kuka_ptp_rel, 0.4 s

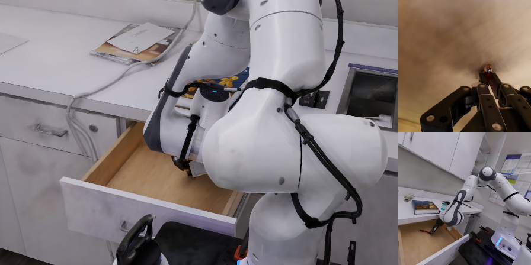R joints 20 51 17 -127 20 202 -36, 479 330 -140, 30 27 -92, -68 74 0, 14. Camera -622 -76 736, 79 28 -54, 33 -94 0

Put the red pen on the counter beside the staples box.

PTP_REL {A1 -1.24, A2 -7.20, A3 2.47, A4 -9.04, A5 1.10, A6 1.86, A7 1.13}
GRIP(0.0)
